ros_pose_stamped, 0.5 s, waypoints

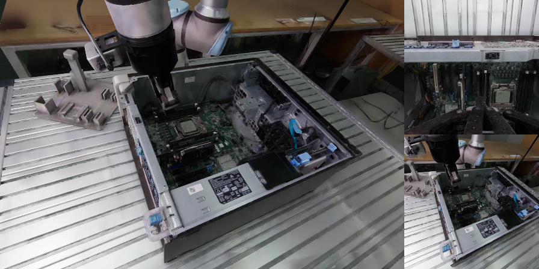R 420 -152 203, 0 22 -98, -100 0 1, 0. Camera 718 -260 499, -55 37 -75, 42 90 14
pose: {position: {x: 0.4201, y: -0.1522, z: 0.2033}, orientation: {x: -0.702, y: 0.704, z: 0.078, w: 0.075}}
gripper: {position: 0.0000}

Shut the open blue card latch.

pose: {position: {x: 0.4566, y: -0.2584, z: 0.1972}, orientation: {x: -0.688, y: 0.691, z: 0.155, w: 0.158}}
